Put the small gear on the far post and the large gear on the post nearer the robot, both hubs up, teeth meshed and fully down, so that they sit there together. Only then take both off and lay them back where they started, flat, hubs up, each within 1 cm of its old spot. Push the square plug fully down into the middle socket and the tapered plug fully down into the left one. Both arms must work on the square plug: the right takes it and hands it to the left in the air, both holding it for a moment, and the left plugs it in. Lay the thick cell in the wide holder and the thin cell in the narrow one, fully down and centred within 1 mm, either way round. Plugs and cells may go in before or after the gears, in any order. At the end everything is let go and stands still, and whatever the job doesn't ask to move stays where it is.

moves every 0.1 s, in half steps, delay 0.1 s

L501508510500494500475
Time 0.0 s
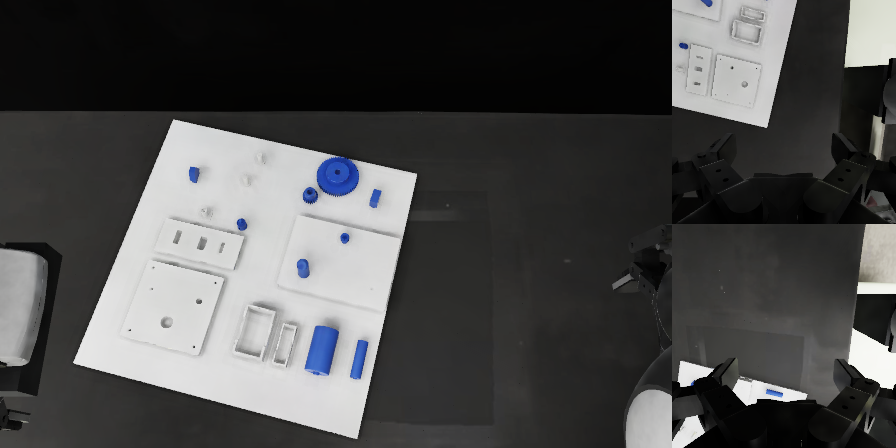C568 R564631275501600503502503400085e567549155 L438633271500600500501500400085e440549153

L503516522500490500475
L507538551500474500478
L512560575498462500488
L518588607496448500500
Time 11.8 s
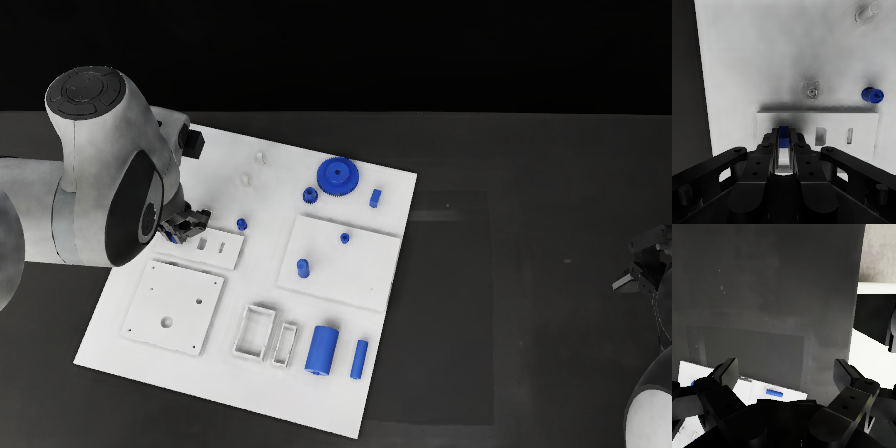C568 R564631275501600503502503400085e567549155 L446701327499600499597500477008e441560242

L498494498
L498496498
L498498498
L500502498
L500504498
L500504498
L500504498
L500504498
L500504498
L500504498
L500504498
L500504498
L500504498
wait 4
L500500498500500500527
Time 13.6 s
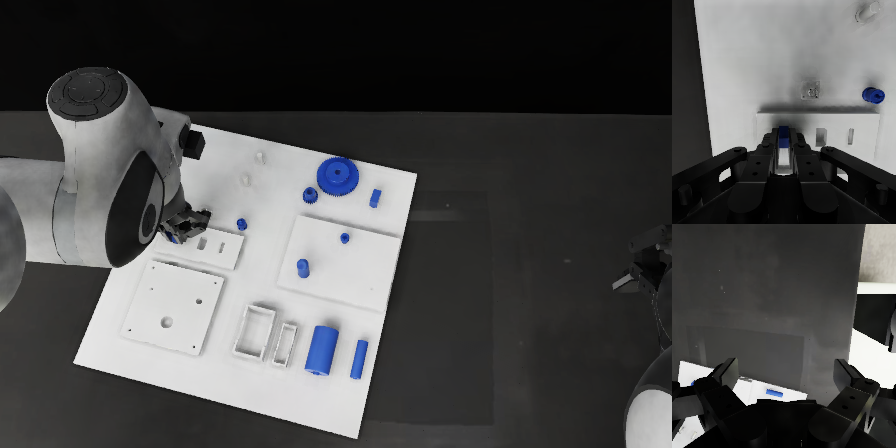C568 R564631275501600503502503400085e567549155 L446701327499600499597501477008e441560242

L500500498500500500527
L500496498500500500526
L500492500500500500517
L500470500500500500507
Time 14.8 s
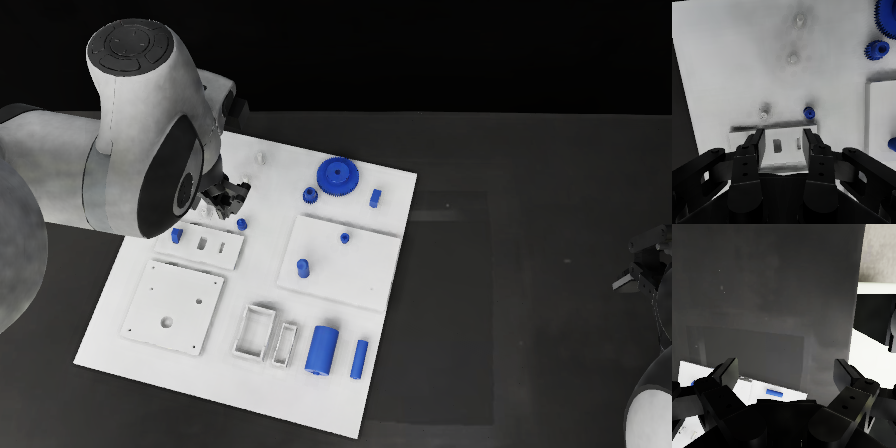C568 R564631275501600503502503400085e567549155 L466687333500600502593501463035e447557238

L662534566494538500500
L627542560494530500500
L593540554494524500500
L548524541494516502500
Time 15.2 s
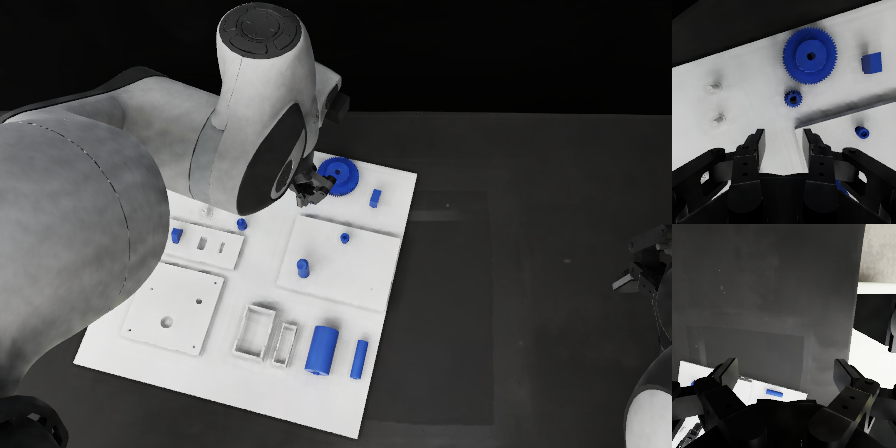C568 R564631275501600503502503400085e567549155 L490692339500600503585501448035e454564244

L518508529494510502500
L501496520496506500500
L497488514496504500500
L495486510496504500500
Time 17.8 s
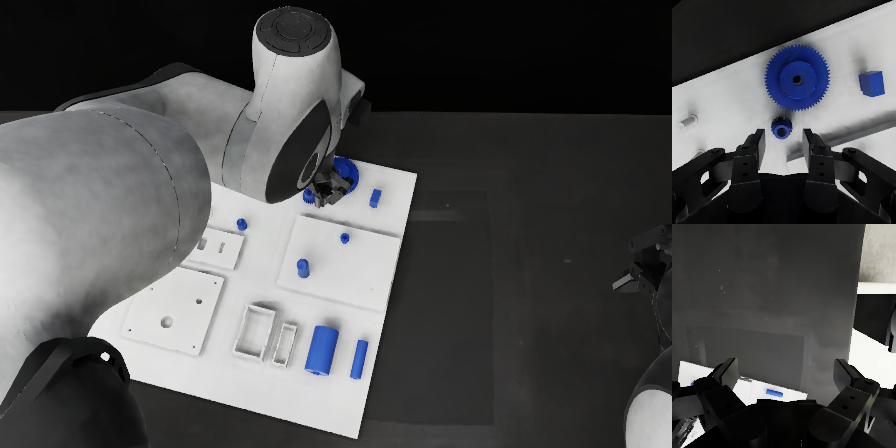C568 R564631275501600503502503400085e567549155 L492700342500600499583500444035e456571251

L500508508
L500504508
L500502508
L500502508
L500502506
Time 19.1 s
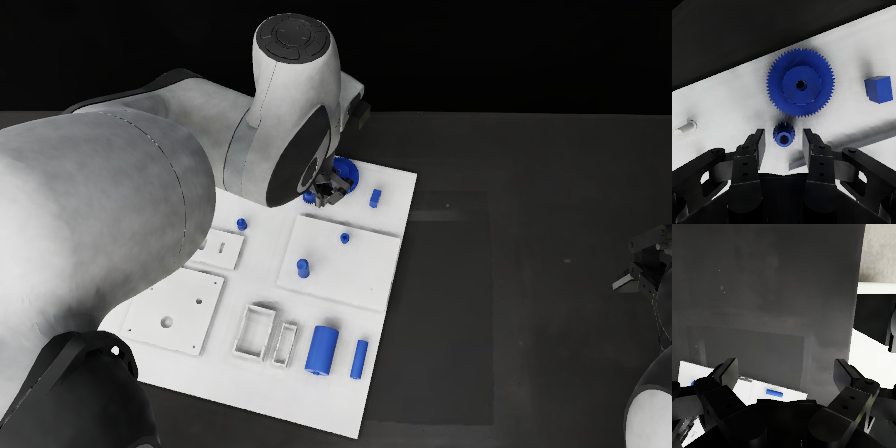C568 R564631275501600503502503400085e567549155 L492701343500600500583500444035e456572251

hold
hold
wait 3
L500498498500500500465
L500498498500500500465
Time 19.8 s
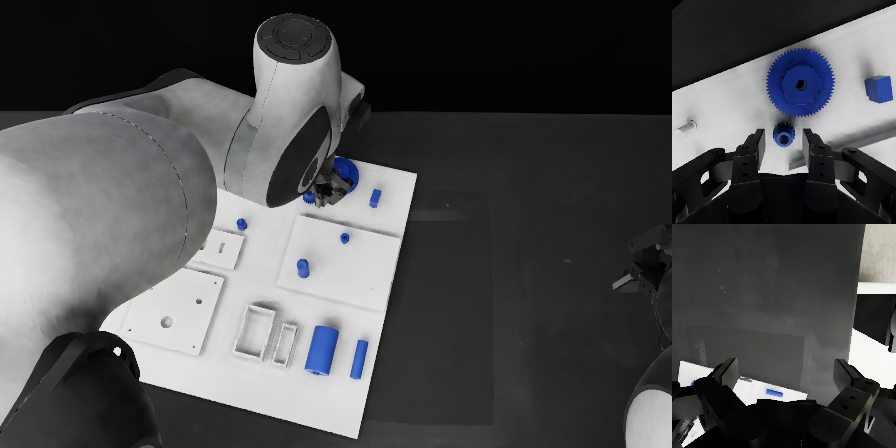C568 R564631275501600503502503400085e567549155 L492701343500600500583500444032e456572251

L500498498500500500468
L500496498500500500478
L500492498500500500486
L500486498500500500486
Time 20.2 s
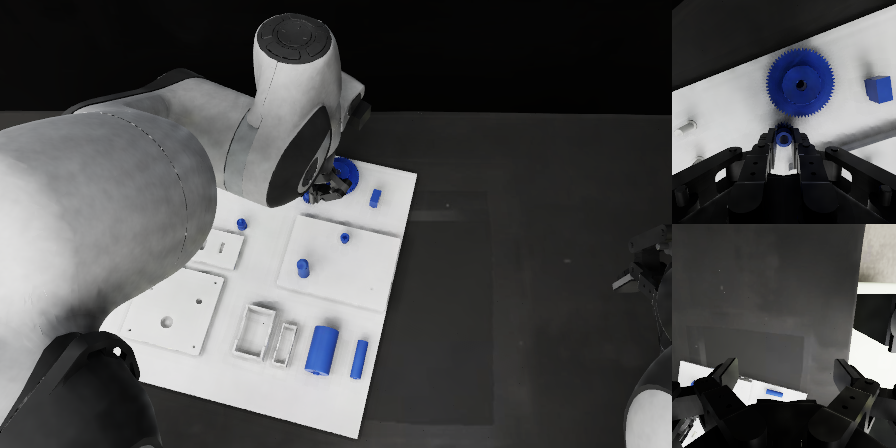C568 R564631275501600503502503400085e567549155 L492701343500600501583500444014e456572251

L479464515500500500486
L458442532
L427430552
L402426566
L400458566
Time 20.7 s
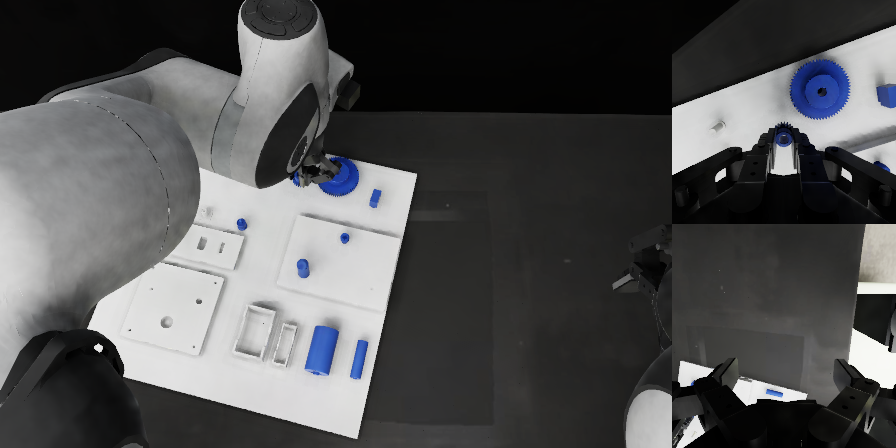C568 R564631275501600503502503400085e567549155 L485693350499600503584502445014e453571251

L410492559
L446520535494504498490
L479538519494504498490
L500536506494504498490
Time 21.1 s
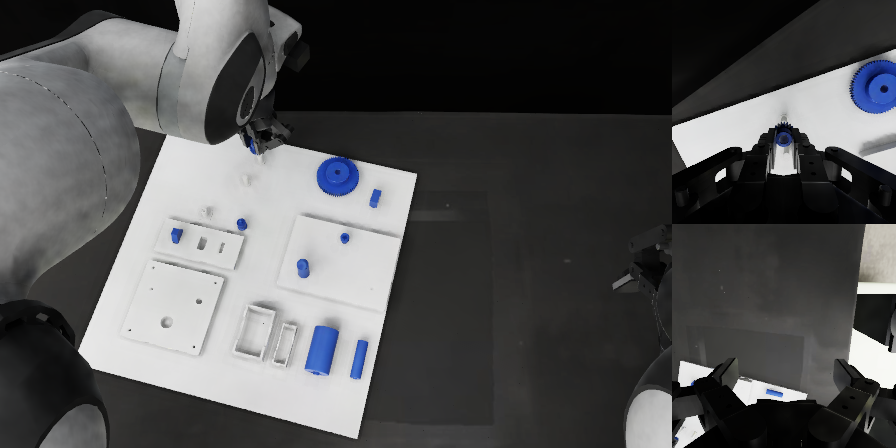C568 R564631275501600503502503400085e567549155 L472691357499600503584502446014e449572253

L508524504494504498490
L508510504
L506502506
L504500504
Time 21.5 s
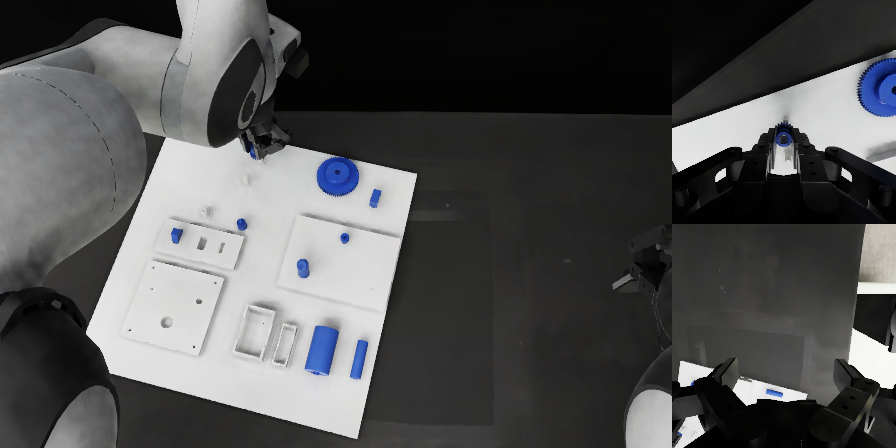C568 R564631275501600503502503400085e567549155 L473694357499600502584502446014e449575255

hold
L502504500
L502504500
hold
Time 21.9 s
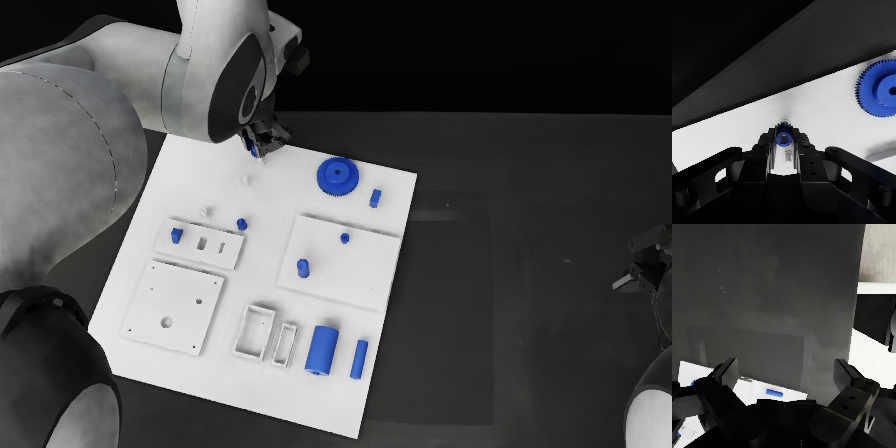C568 R564631275501600503502503400085e567549155 L473694358500600501583501445014e450575255

hold
hold
hold
hold
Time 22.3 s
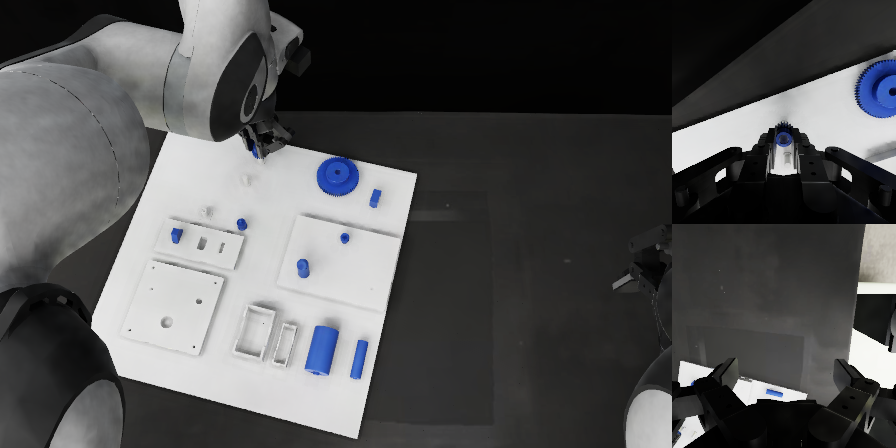C568 R564631275501600503502503400085e567549155 L473694358500600500583500444014e450576255

hold
L498498498
L498500496
L498500496
L498500496
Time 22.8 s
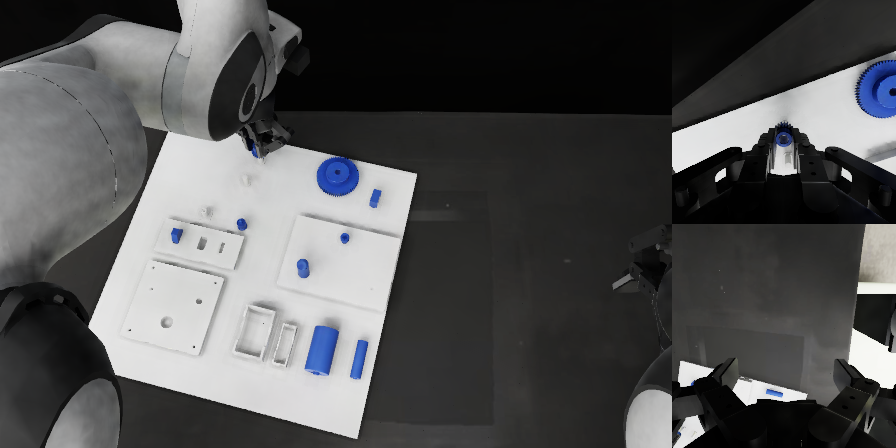C568 R564631275501600503502503400085e567549155 L473694358500600500583500445014e449576256

L498504496
L498506496
L498508496
L498512496
L498512496
L498514498
L498512498
L498510500
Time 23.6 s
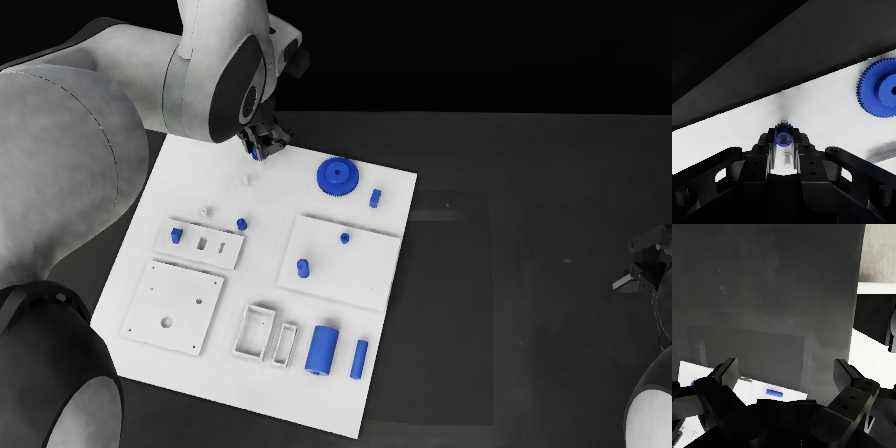C568 R564631275501600503502503400085e567549155 L473696357500600499583500445014e449576256

L500508500
L500506502
L500506502
L500506502
L500506502
L500506502
L500506500
hold
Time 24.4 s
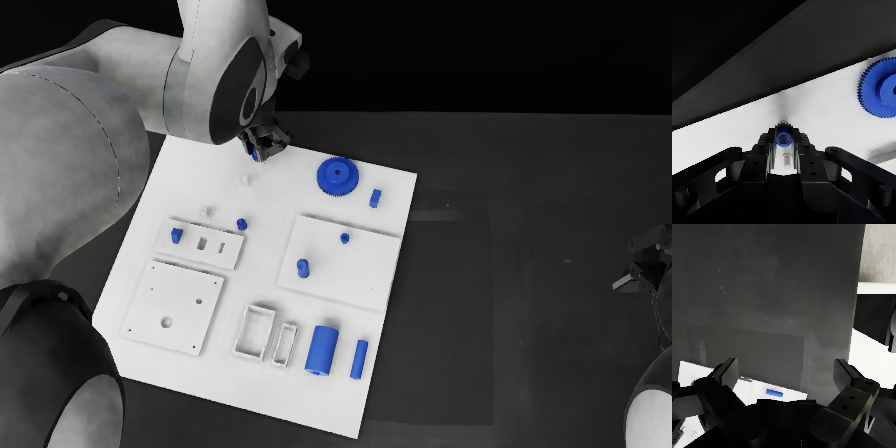C568 R564631275501600503502503400085e567549155 L473696357500600499583500445014e449576256

hold
hold
L498496500
L498496500
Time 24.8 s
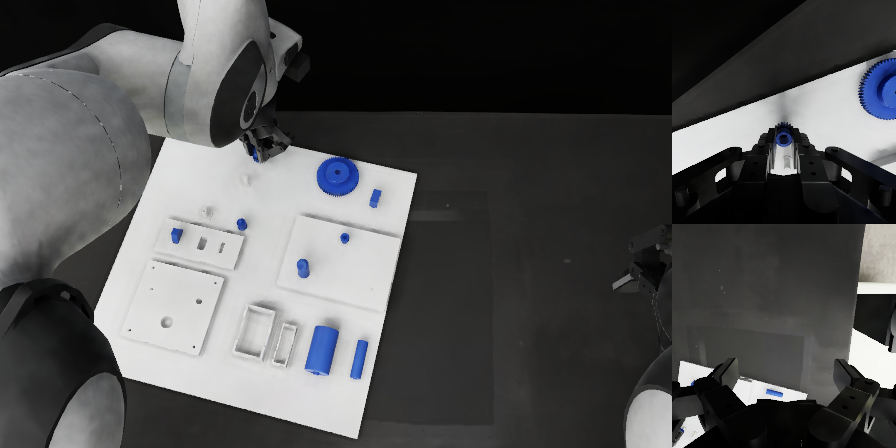C568 R564631275501600503502503400085e567549155 L473697357500600500583500445014e449577256

L498496500
L498498500
L498500500
L498506500
L498512500
L498516500
L498520500
L498520500
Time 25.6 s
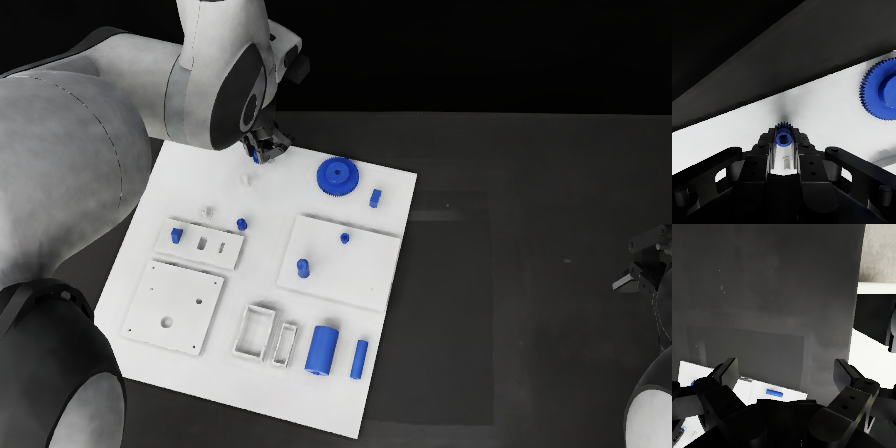C568 R564631275501600503502503400085e567549155 L473698357501600500583500445014e449577256

L498520500
L498516500
L498512500
L498510500
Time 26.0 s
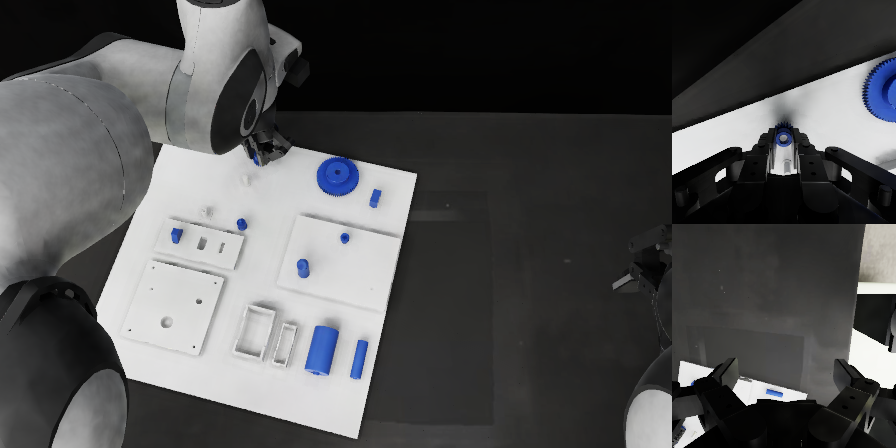C568 R564631275501600503502503400085e567549155 L473699357501600501583500445014e449578257

L498508500
L498508500
L500506500
L500504500
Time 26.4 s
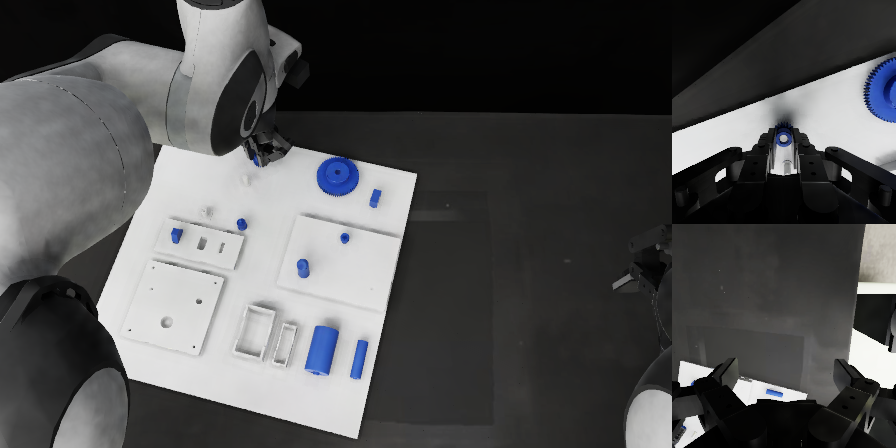C568 R564631275501600503502503400085e567549155 L473700357501600501583500445014e449578257

hold
hold
hold
L500500500500500502533
L500500500500500500533
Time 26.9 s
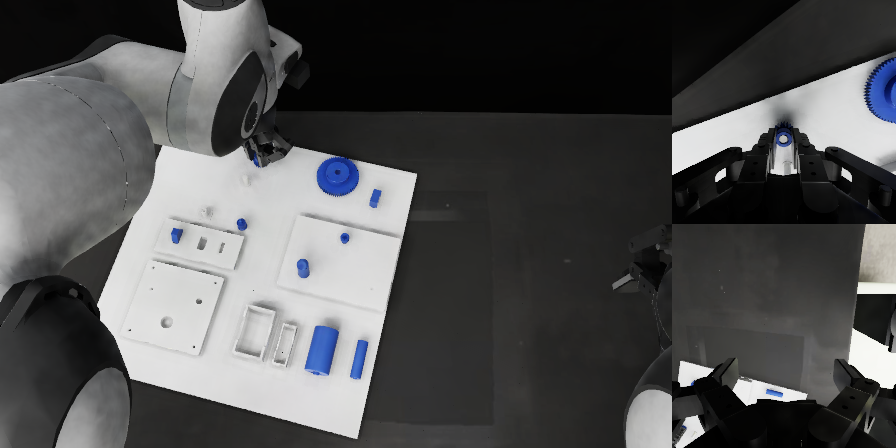C568 R564631275501600503502503400085e567549155 L473700357500600501583500444014e450578257

L498494500500500500533
L498488502500500500524
L504460502500500500514
L510438501500500500505
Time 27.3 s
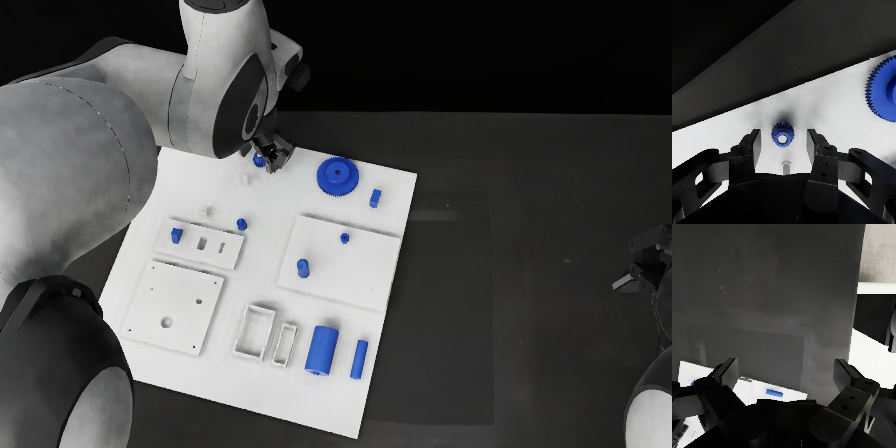C568 R564631275501600503502503400085e567549155 L473701357500600500583500444047e450578257

L549422493
L585412481
L624438467
L649468459
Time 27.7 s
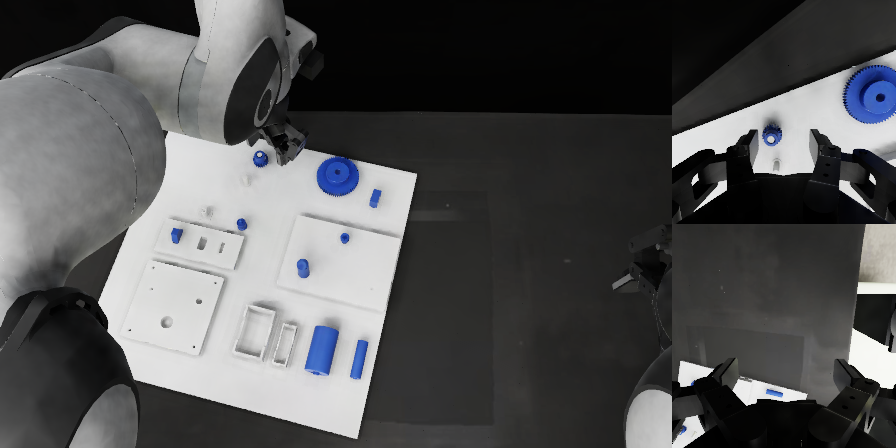C568 R564631275501600503502503400085e567549155 L482693356500600500582501443046e453576255

L635494460
L608508468
L557506483
L520502499500494498500
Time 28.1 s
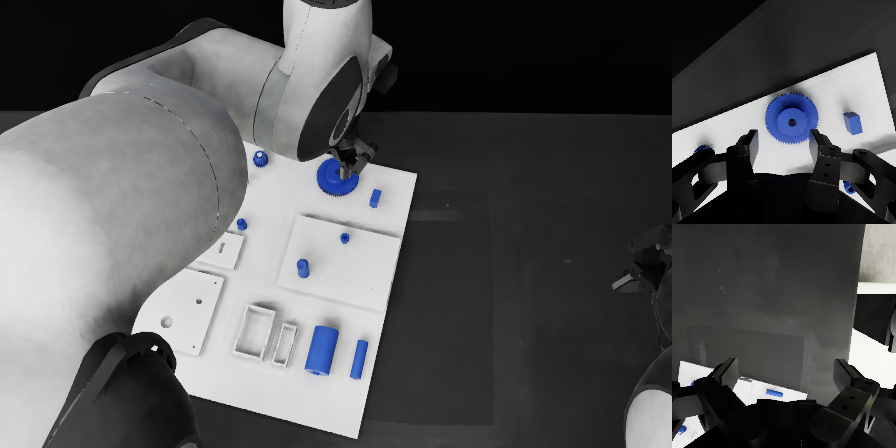C568 R564631275501600503502503400085e567549155 L502693350499600500582500442046e460575253

L499496510502494498500
L493492514502494498500
L497490512502494498500
L499490512502494498500
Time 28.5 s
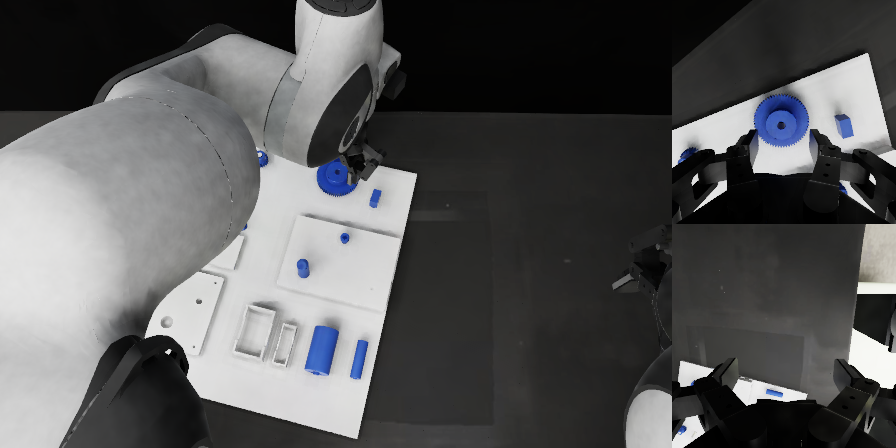C568 R564631275501600503502503400085e567549155 L501694350499600499582500443046e461576253

L502492508
L502494504
L504498500
L504498498
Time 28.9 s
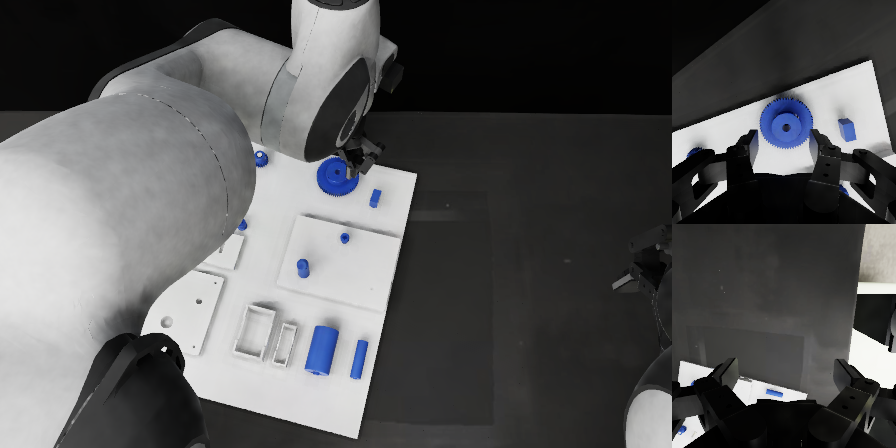C568 R564631275501600503502503400085e567549155 L501693351500600500583500445046e461576253

hold
hold
hold
hold
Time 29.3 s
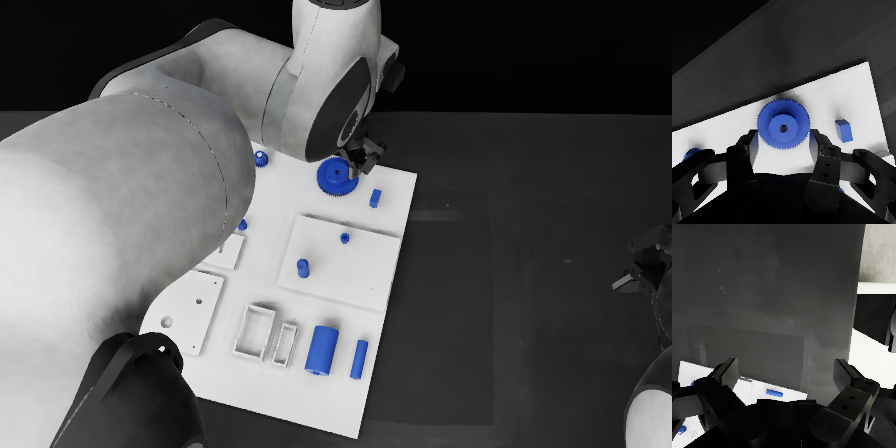C568 R564631275501600503502503400085e567549155 L502693351500600500583500445046e460576253

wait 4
L500506498
L500510498
L500520498
L500530498
L502538500
L502540502
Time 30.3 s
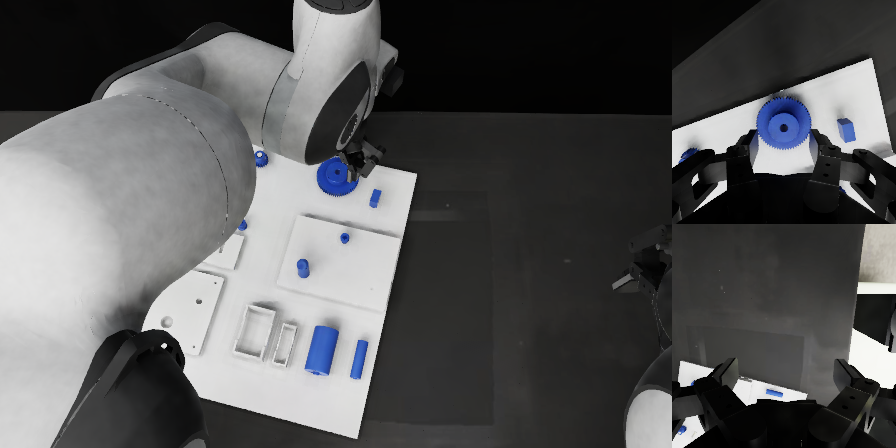C568 R564631275501600503502503400085e567549155 L501696350500600499583500445046e461577254

L504536506
L504528508
L504518508
L503508510
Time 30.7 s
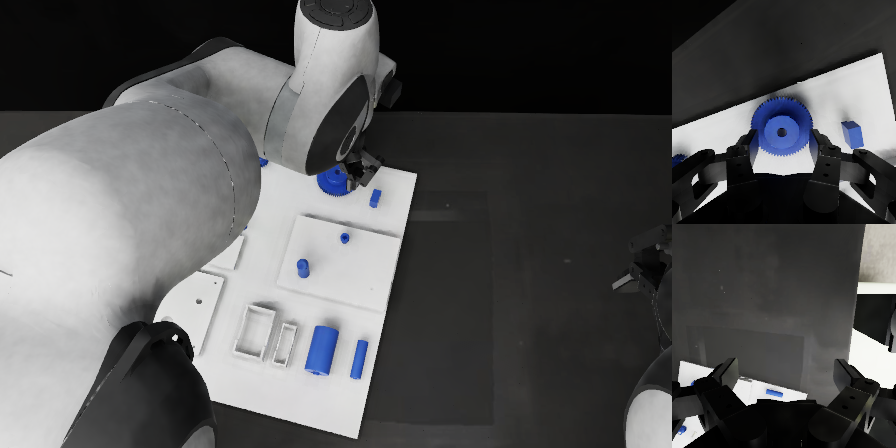C568 R564631275501600503502503400085e567549155 L501700349500600498583499445046e461579255

L503504510
L501502510
L502502508
L502502508
L502504506
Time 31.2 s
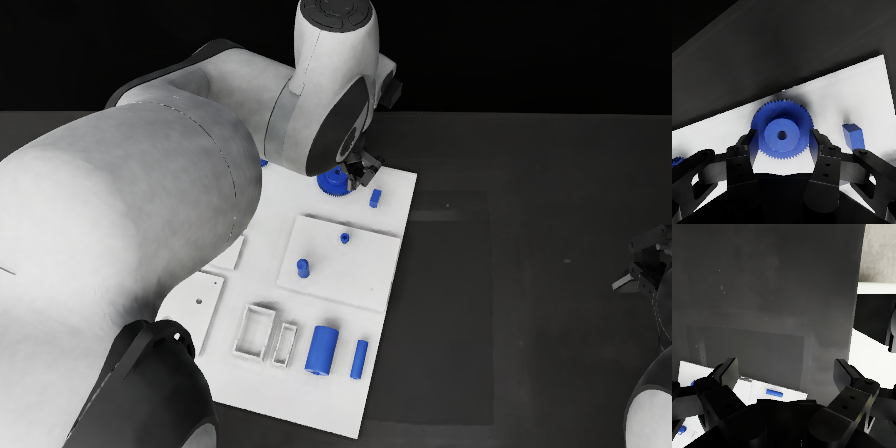C568 R564631275501600503502503400085e567549155 L502700350500600499583499445046e461579255

L500504504
L500502502
hold
hold
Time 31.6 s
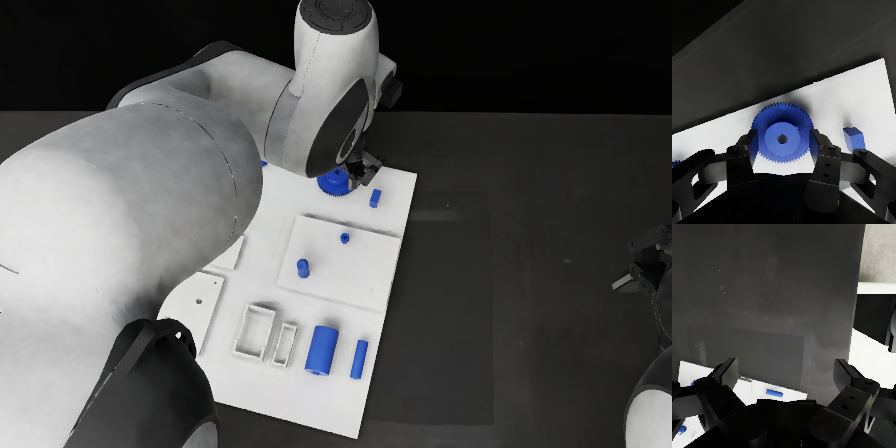C568 R564631275501600503502503400085e567549155 L502701351501600500583500445046e461580255

hold
L500498500500500502460
L500498500500500500460
L500498500500500500460
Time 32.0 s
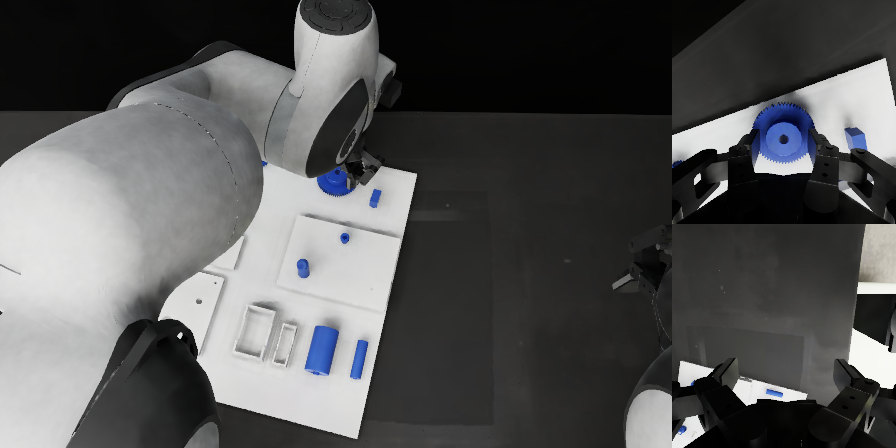C568 R564631275501600503502503400085e567549155 L502701351500600500583500445034e461580255

L500496500500500500466
L498490498500500500469
L498484498500500500469
L476462497500500500469
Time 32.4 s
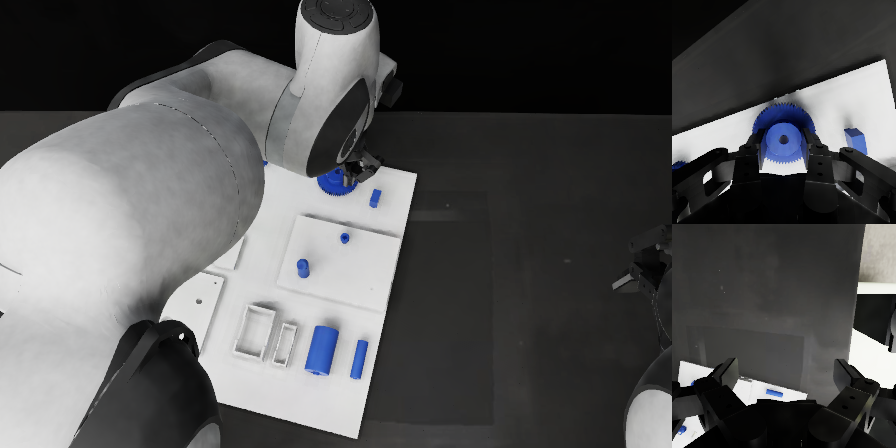C568 R564631275501600503502503400085e567549155 L502701351500600501583500445031e461579255

L454442493
L413424487
L375416477
L350438465494504500490
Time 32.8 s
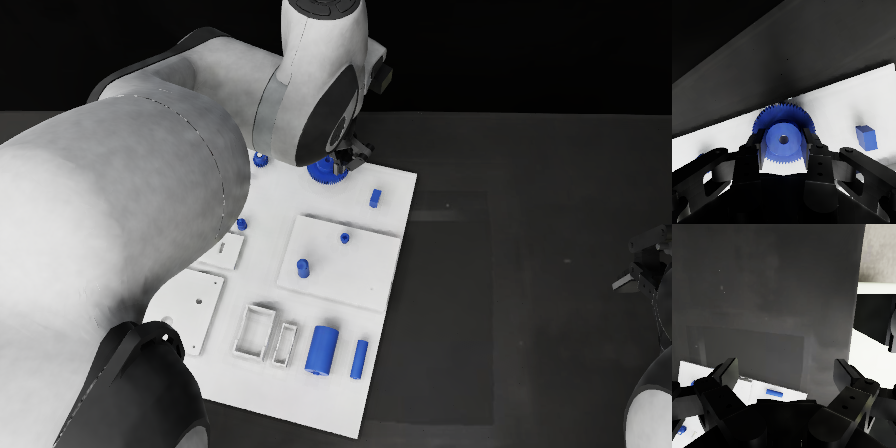C568 R564631275501600503502503400085e567549155 L494694354499600503584502446031e458576254

L338462456494504498490
L365496452494504498490
L397520452494504496490
L448528459496504494490
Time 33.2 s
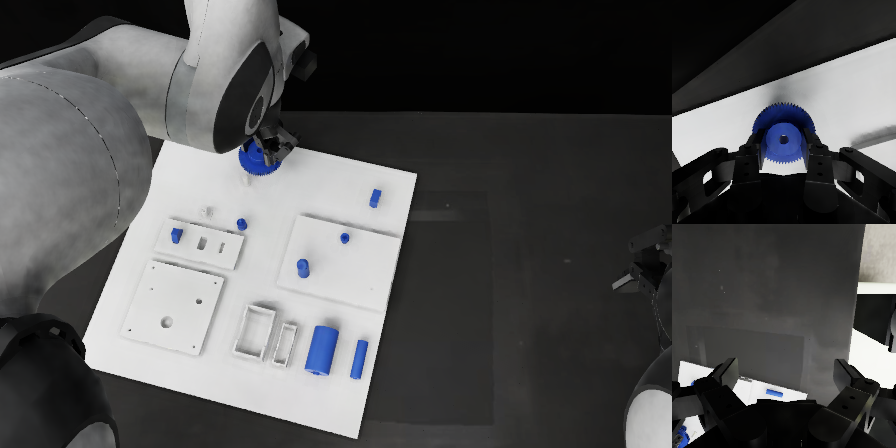C568 R564631275501600503502503400085e567549155 L470691353497600502584503446031e451570251

L484526465496504492490
L506512472498504492490
L511502481498502492490
L511498485498502492490
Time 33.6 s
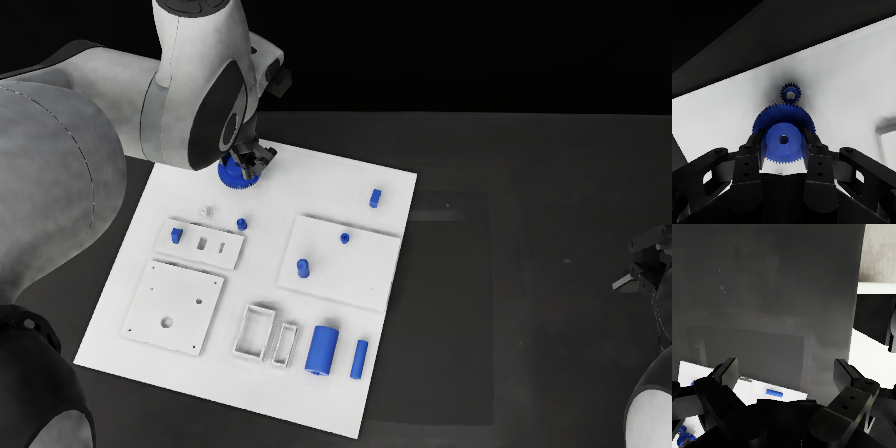C568 R564631275501600503502503400085e567549155 L467695350497600501584503445031e449570251

L511498485498502492490
L511498485498502492490
L511498485498502492490
L509496484498502494490
L505494486
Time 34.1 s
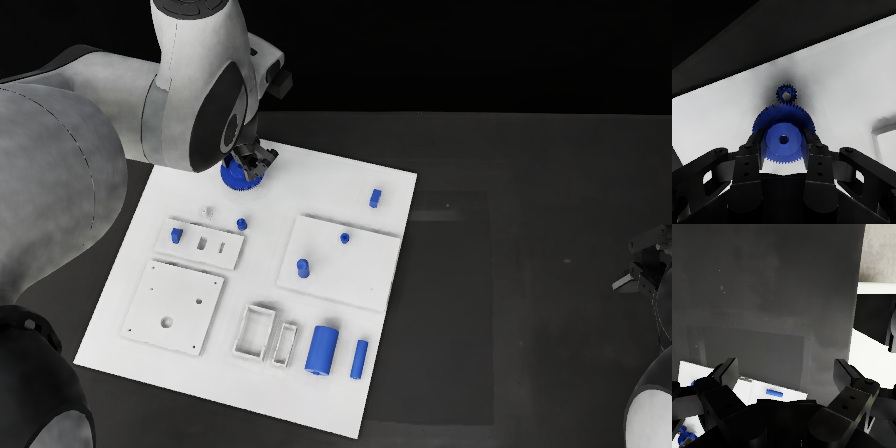C568 R564631275501600503502503400085e567549155 L468695350499600500583501445031e449569251

L501492490
L498492494
L498494498
hold
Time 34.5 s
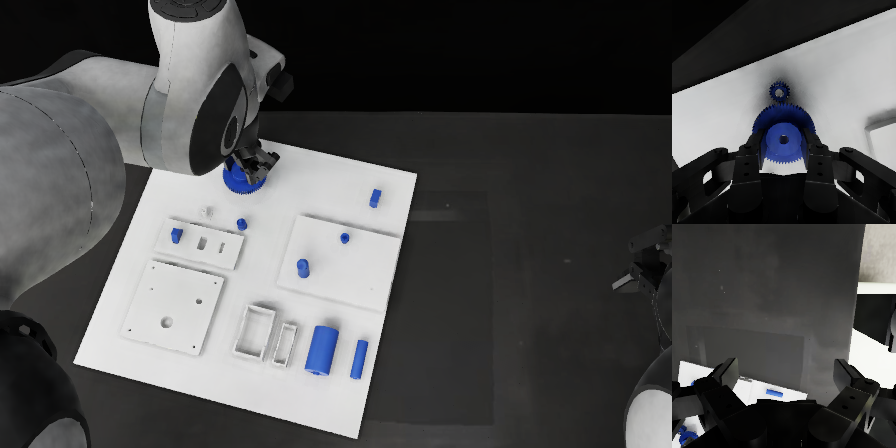C568 R564631275501600503502503400085e567549155 L468694348500600500583500444031e448569250

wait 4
L500502502500498500490
L500502502500496500490
L500504502500494500490
L500504502500492500490
L500506502500492502490
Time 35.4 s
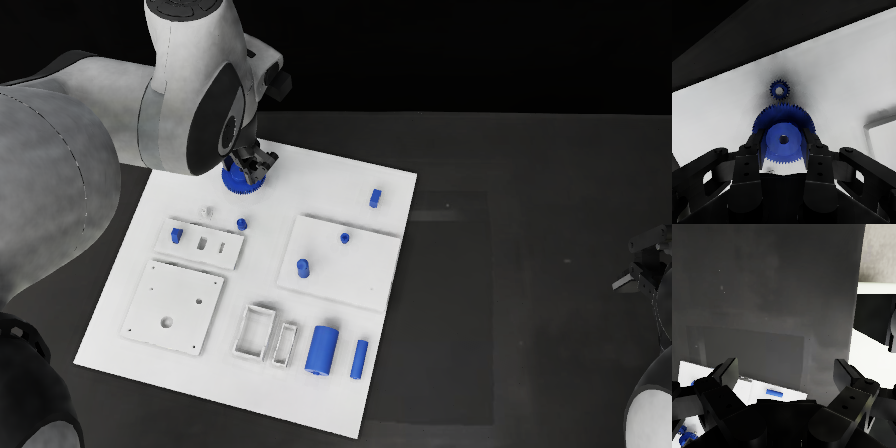C568 R564631275501600503502503400085e567549155 L468694348501600500584499445031e448568250

L500510502500494502490
L498512502
L500516502
L500516504
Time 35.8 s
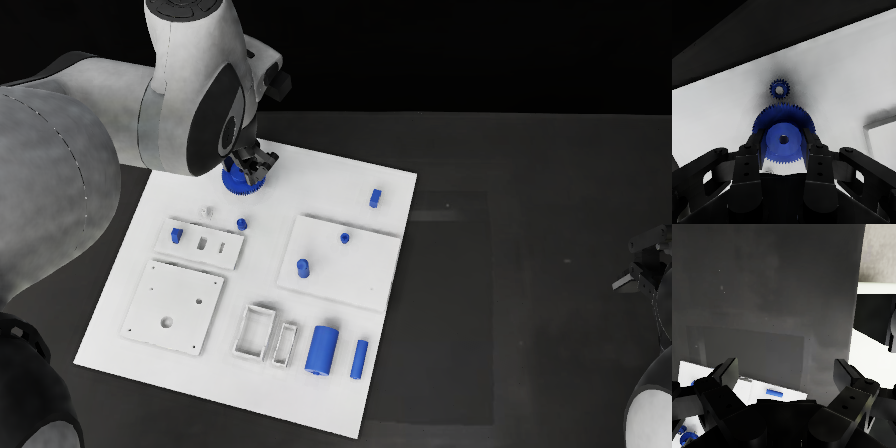C568 R564631275501600503502503400085e567549155 L468694348501600500584499446031e448568250

L500518504
L500518506
L500516506
L500514506
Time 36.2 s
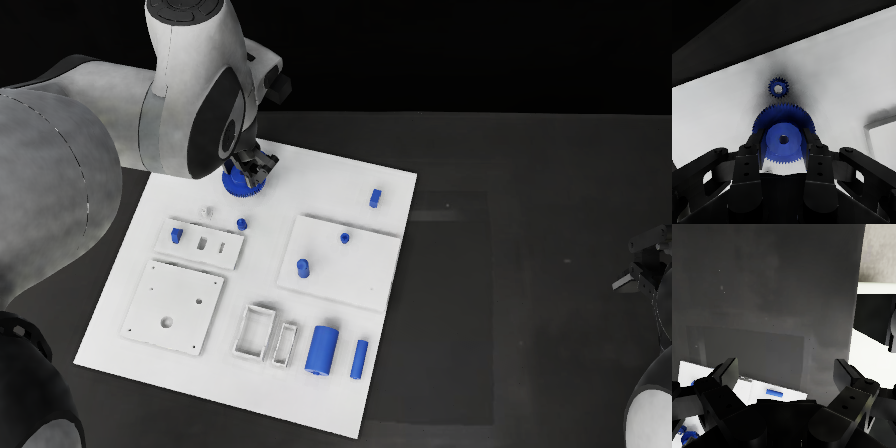C568 R564631275501600503502503400085e567549155 L468695347501600500584499446031e448569250

L500512508
L500510508
L500510506
L500510506
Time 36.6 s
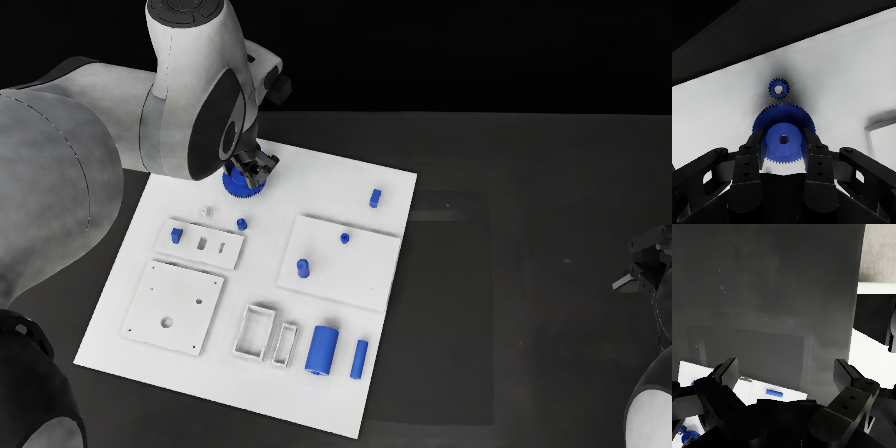C568 R564631275501600503502503400085e567549155 L468696348501600500585499447031e448569250

L500510506
L500510506
L500510506
L500510506
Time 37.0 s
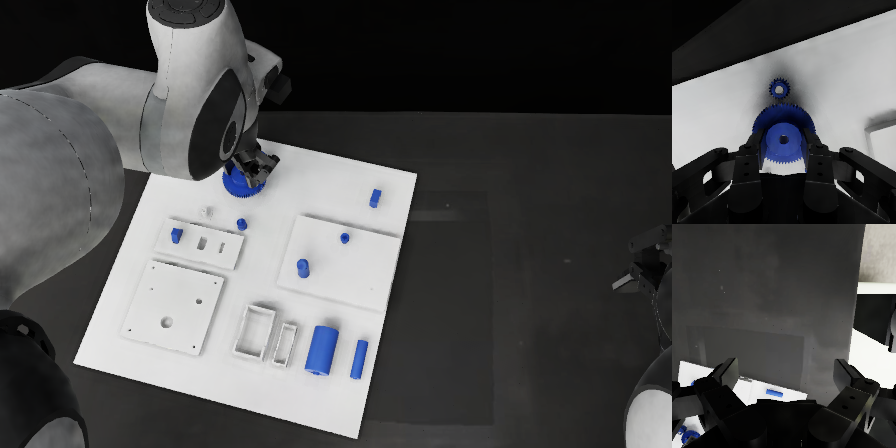C568 R564631275501600503502503400085e567549155 L468696348501600500585500448031e448569250

L500510506
L500510506
L498508504
L498504500
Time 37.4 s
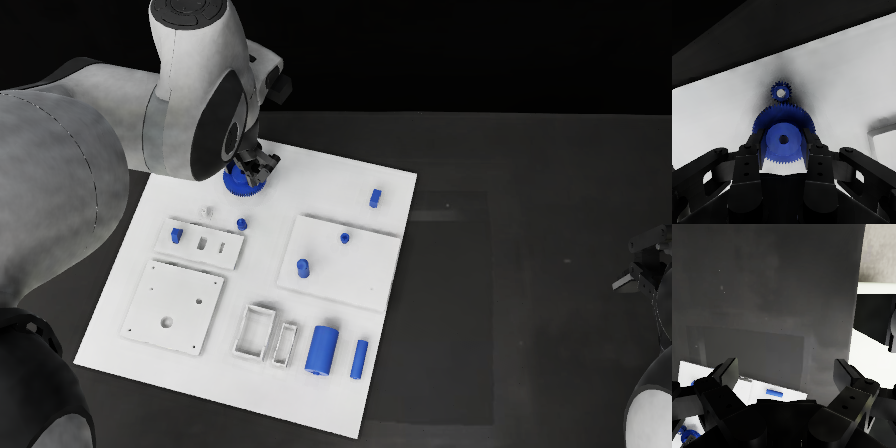C568 R564631275501600503502503400085e567549155 L468698348500600500585500448031e449570251

L500492500
L500484500
L500480500
L498482498
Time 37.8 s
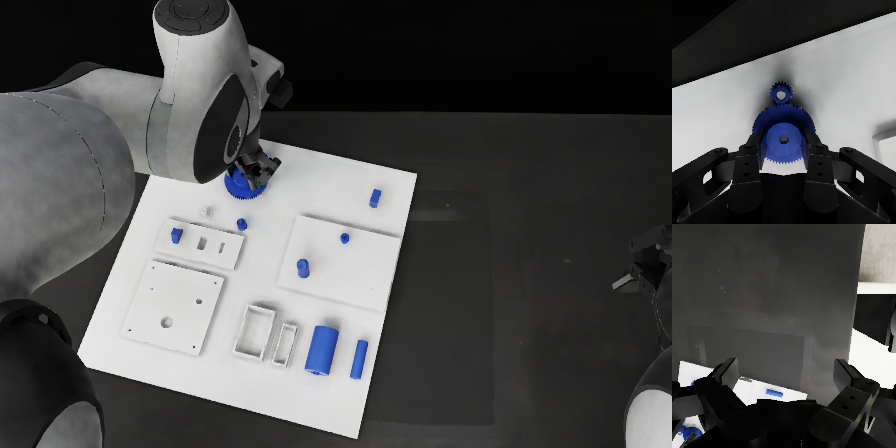C568 R564631275501600503502503400085e567549155 L468699349500600500585500448031e449571252

L498482498
L498482498
L498486498
L498490498
L498496498
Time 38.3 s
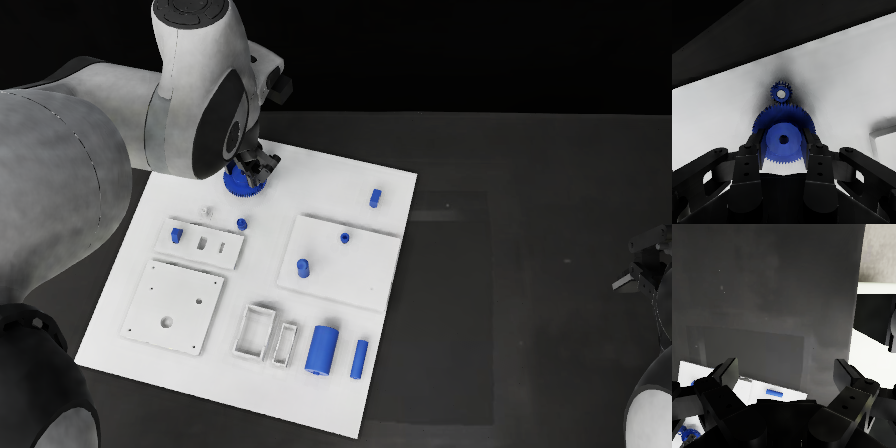C568 R564631275501600503502503400085e567549155 L468697349500600500585500447031e449570251

hold
L498504498
L498506498
L498508498
L498514498
L498520496
L498524496
L498530496
L498532496
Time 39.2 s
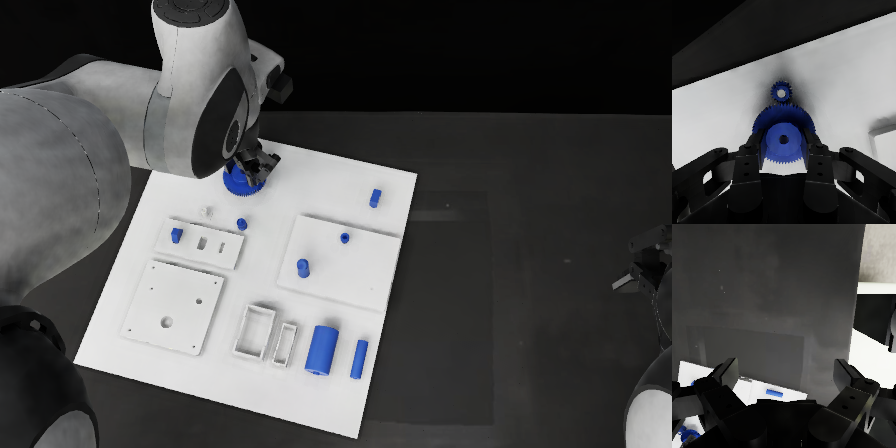C568 R564631275501600503502503400085e567549155 L468697349500600500585500447031e449570251

L498532496
L498530498
L498528498
L498526498
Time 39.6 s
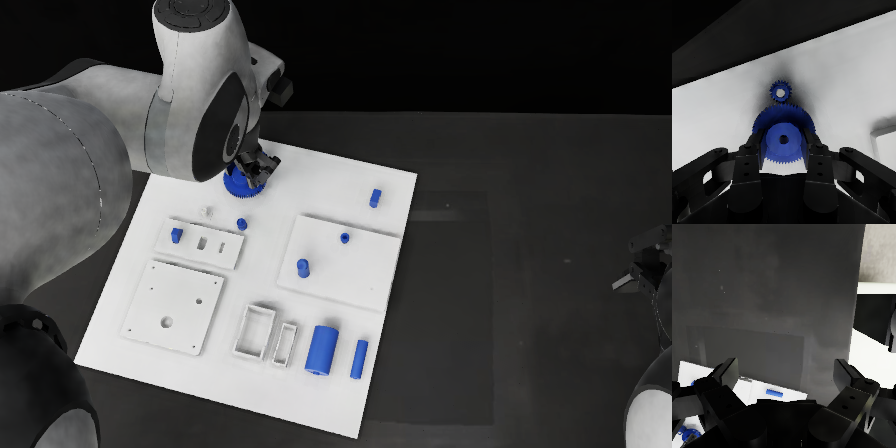C568 R564631275501600503502503400085e567549155 L468698348500600500585500447031e449570251

L498524498
L498524498
L498522498
L498516498
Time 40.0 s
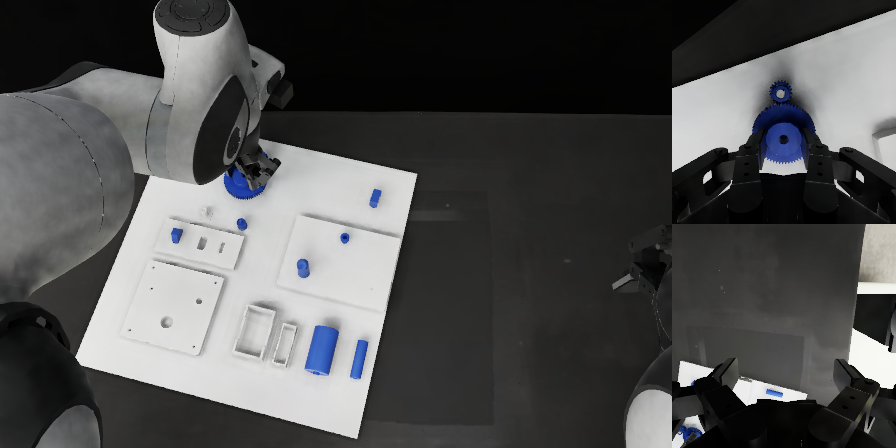C568 R564631275501600503502503400085e567549155 L468700348500600500585500447031e449571252

L498510498
hold
hold
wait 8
L498502498500498500514
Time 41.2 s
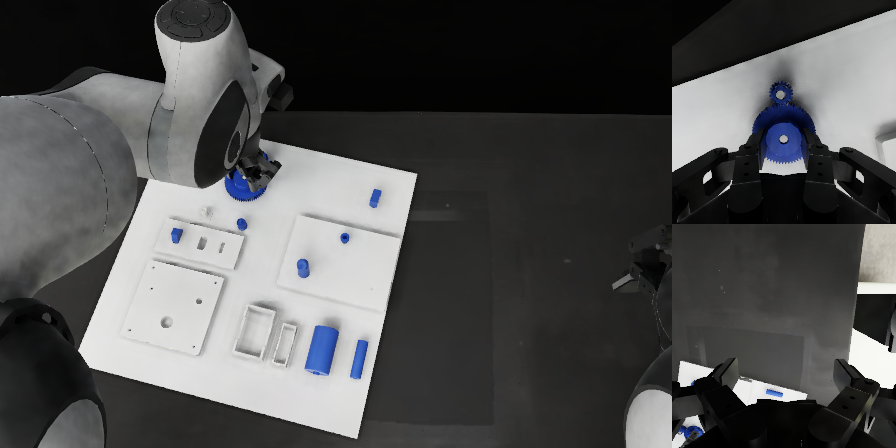C568 R564631275501600503502503400085e567549155 L468700348500600501585500447031e449571252

L498500498500498500514
L498496498500500500514
L498492498500500500514
L502468502500500500505
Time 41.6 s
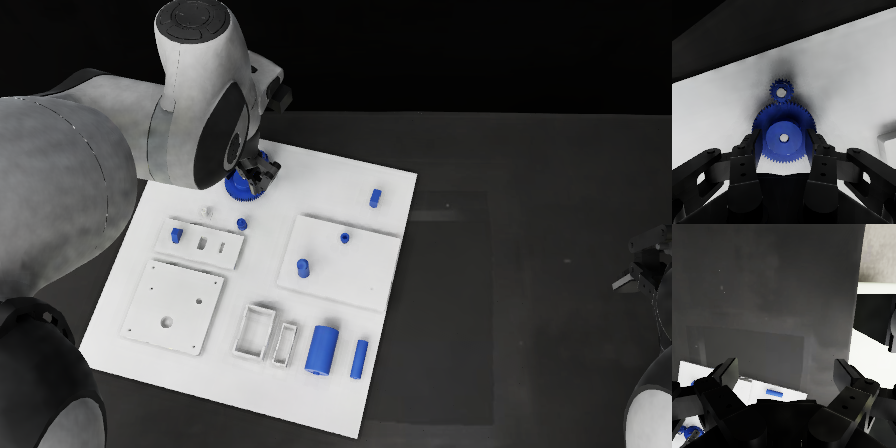C568 R564631275501600503502503400085e567549155 L468701348500600500585500448045e449572253

L500500500
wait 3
L511456515
L520414529502504498500
L529418546502506498500
L537428558502508498500
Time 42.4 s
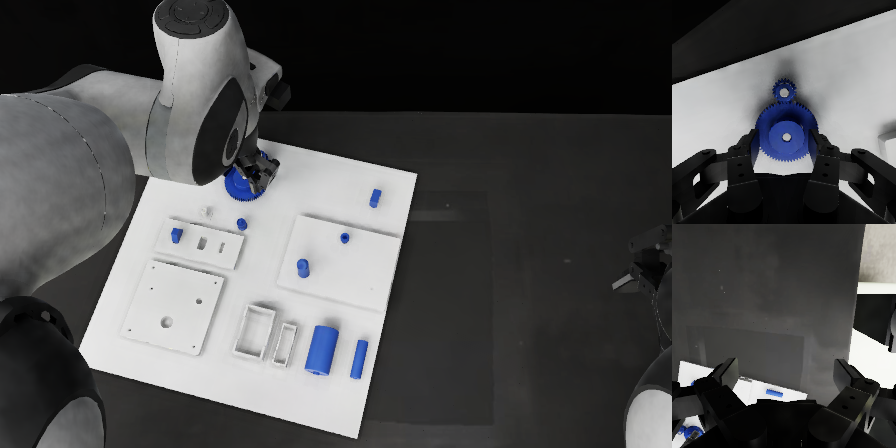C568 R564631275501600503502503400085e567549155 L468698350499600500585500448045e449572253

L539452550502508498500
L539474544500510498500
L532488534500508498500
L525492525500506498500
